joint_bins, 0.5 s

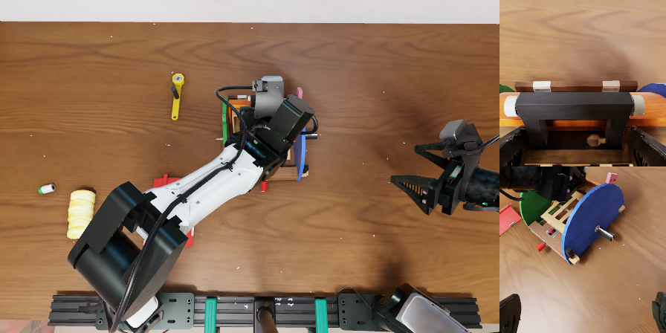R joints -32 75 62 -74 -58 -72, 254 -244 231, 49 69 -53, 71 -67 -21, 83. L joints -43 107 69 -10 -32 -31, 419 3 127, 79 2 -61, 3 -100 1, 63. Camera 63 34 786, 32 0 -95, 1 -100 0

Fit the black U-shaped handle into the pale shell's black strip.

128 128 128 128 128 128 233 127 132 137 119 132 126 171
